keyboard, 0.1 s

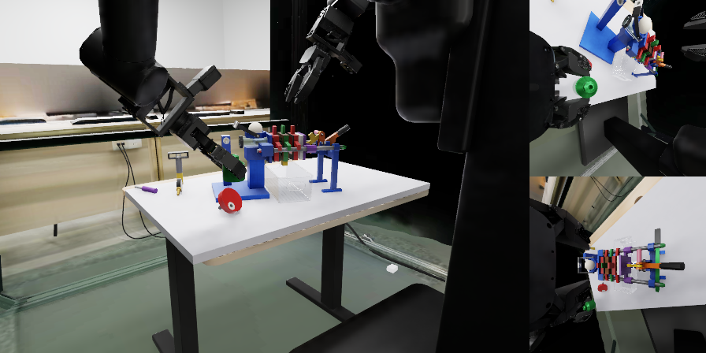R 74 57 1000, -49 87 -12, 23 -1 -97, 71. L -64 191 739, 63 70 32, 47 -2 -88, 49. Camera 313, 0 26 96, 100 0 0

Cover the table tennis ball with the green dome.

R> a1 f2 z11 L> d2 r10 w10 e1 x42
